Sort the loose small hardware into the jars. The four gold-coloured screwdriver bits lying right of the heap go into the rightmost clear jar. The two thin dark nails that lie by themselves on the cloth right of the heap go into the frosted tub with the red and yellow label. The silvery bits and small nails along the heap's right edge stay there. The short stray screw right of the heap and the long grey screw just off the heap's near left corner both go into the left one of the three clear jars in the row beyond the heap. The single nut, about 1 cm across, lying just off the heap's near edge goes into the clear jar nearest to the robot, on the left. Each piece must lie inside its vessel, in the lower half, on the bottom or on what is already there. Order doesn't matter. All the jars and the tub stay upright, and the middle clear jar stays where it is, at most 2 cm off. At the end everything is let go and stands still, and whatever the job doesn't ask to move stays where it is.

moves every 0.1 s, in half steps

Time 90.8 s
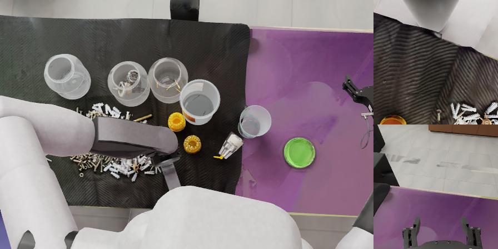C579 R609768329492556583600500509071e574731205 L486818282500600501406500466009e424699285

L501510496
L501510496
L501510496
L501508496
L502508498
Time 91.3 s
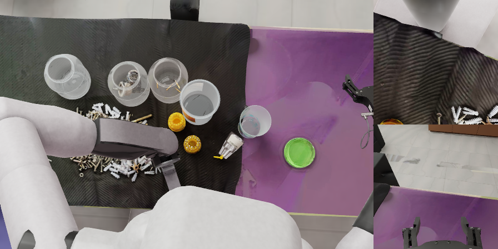C579 R609768329492556583600500509071e574731205 L487820281500600501406500466009e425700285

L502508498
L502510498
L501510496
L499506496
L499506496
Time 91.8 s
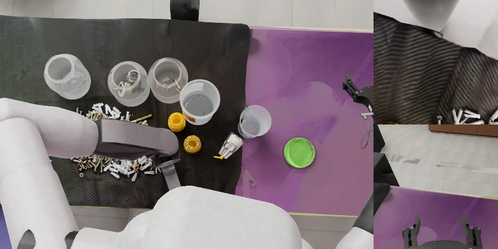C579 R609768329492556583600500509071e574731205 L487821281500600501406500466009e426701285

L502506498
L502506498498502500495
L502504498498502498495
L502502498500500498495
hold
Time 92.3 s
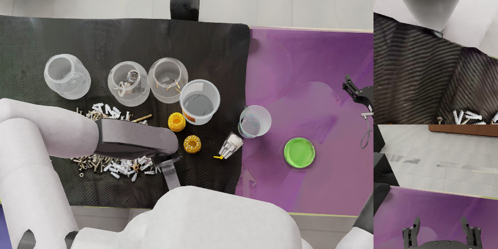C579 R609768329492556583600500509071e574731205 L487822281501600500406501466002e425700285

hold
hold
L500502498500500500508
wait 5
L494478501
L489456506
L471440530500498500500
L455434544500496500500
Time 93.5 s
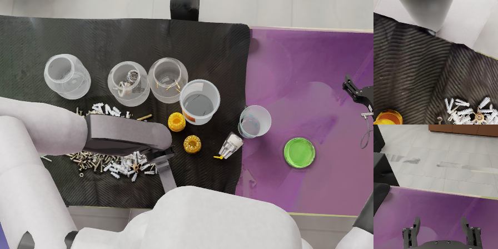C579 R609768329492556583600500509071e574731205 L482814284500600499406500466003e419694285

L439430559502494500500
L432428565502494500500
L427428570502492502500
L429430571502492500500
L429430571502494500500
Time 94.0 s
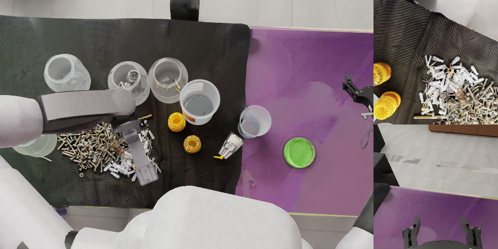C579 R609768329492556583600500509071e574731205 L464796298500600499408499461003e404679280

L425428570502492500500
L427428570504492499500
L427428570504492499500
L427430570502492500500
L425430572502492502500
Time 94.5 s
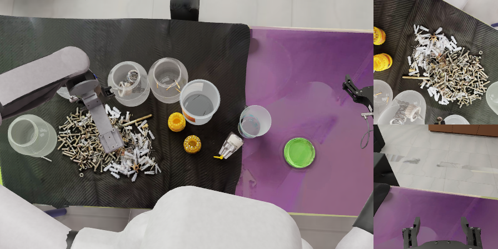C579 R609768329492556583600500509071e574731205 L446779314500600499411500455003e395668271

L425428572504492501500
L425428572504492499500
L425428572502492500500
L425428572502492500500
L441442559504494499500
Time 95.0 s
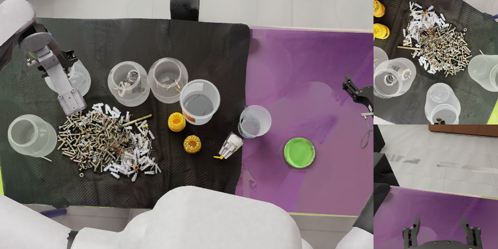C579 R609768329492556583600500509071e574731205 L427762330500600499413500450003e392663266

L457458542
L467468530500498500500
L469468530500496502500
L483480521
L498490511
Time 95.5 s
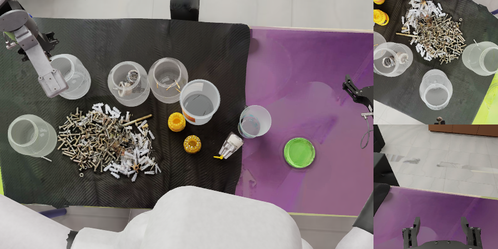C579 R609768329492556583600500509071e574731205 L420756336499600500415499448003e392662267

L503496504
L503498504
L503498504
L503498504
L502498502
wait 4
L500510502
L500522502
L498532500
L496534499
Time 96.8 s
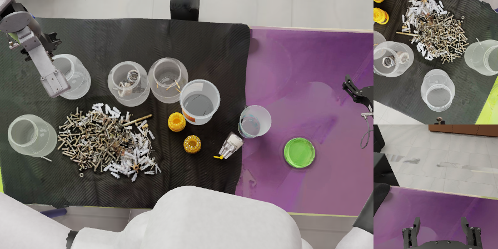C579 R609768329492556583600500509071e574731205 L420759337500600500414500448003e393663268

L496532499
L496532499
L496534499
L496534499
L498520498
